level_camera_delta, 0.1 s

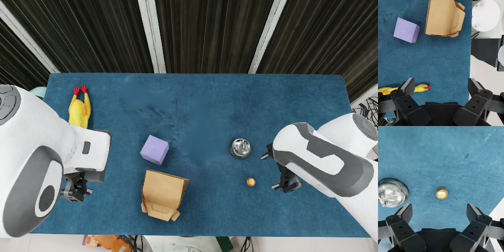R 249 789 173, -34 94 -8, 24 0 -97, 85. L -228 581 131, -1 100 0, -6 0 -100, 85. Camera 890, 0 92 38, 100 0 0

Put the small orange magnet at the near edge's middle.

R492511493500500499499
